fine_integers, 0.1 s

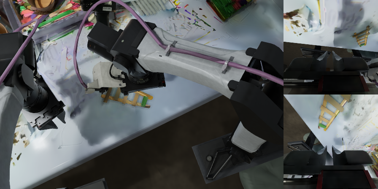R 213 -81 76, -1 -2 -100, 98 -17 -1, 18. L 196 173 101, -1 0 -100, 29 -96 0, 18. Camera -1 -1 853, 24 -4 -97, -33 -94 -4
21301,-8098,7587,24011,20132,-376,1795,19599,17287,10149,31077,4595,-132,1791

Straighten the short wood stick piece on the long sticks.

20795,-5268,6282,18548,25281,-249,1767,19598,17286,10149,31081,4590,-113,1743
